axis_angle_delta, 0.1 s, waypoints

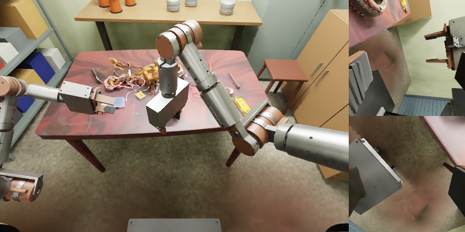R 492 15 186, 0 1 -100, 80 -60 0, 72. L 556 229 203, 1 -95 -32, -25 -31 92, 72. Base. Head 0 52. Camera 156 -2 659, 61 0 -79, 0 -100 0

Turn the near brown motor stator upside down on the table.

right position: 0.0 0.0 0.0
left position: 0.0 0.0 0.0; rotation: 0.17 -0.96 -0.24 0.1
base: 1.9 0.6 -0.2
head: 0.0 -0.2
